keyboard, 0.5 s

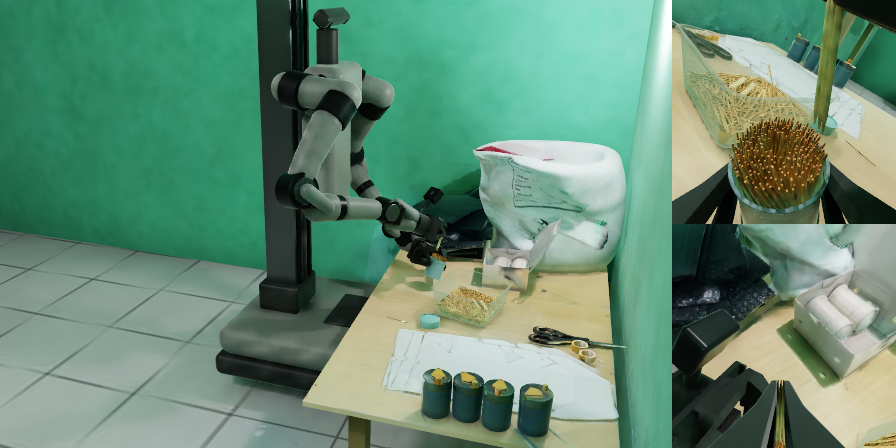R 301 685 1804, 69 46 56, 64 0 -77, 5. L 289 780 1789, 25 5 -97, -88 -40 -24, 48. Base. Camera 848, 0 34 94, 100 0 0

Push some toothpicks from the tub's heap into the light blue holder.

R> d8 f4 w6 i2 e2 l1 x5 L> x7
